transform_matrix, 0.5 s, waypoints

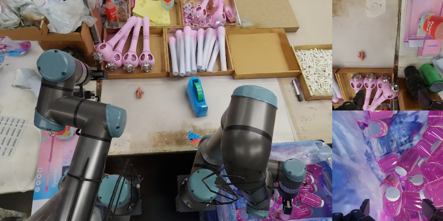R -62 -557 43, -28 -26 -92, 94 -28 -20, 88. L 371 238 429, 48 2 -88, -1 100 2, 88. Camera -120 12 1146, 43 -5 -90, -6 -100 3
right matrix: 0.208 0.938 -0.278 -0.062 0.923 -0.282 -0.260 -0.557 -0.323 -0.203 -0.924 0.043; gripper: 0.088
left matrix: -0.876 -0.013 0.482 0.371 -0.004 1.000 0.020 0.238 -0.482 0.016 -0.876 0.429; gripper: 0.088

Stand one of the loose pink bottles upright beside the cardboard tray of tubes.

right matrix: 0.209 0.938 -0.276 -0.086 0.923 -0.282 -0.261 -0.582 -0.322 -0.201 -0.925 -0.037; gripper: 0.056
